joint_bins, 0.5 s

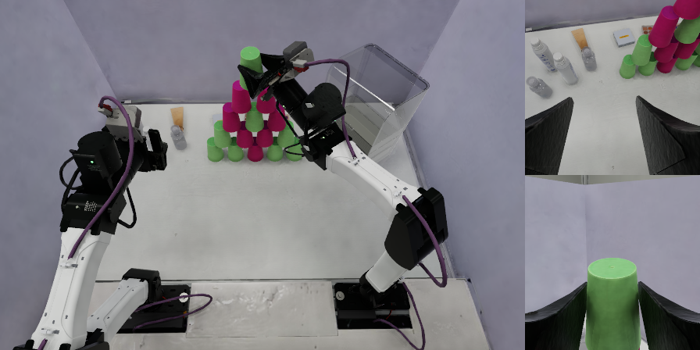R joints 36 94 83 37 -10 1, 409 20 488, 63 65 44, 70 -72 6, 49. L joints -7 48 62 -29 2 0, 294 265 345, 95 -14 -26, -14 -99 0, 66. Camera -168 1 946, 53 -1 -85, -1 -100 0

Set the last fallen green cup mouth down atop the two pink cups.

125 148 125 140 141 125 20 128 128 128 128 128 128 196
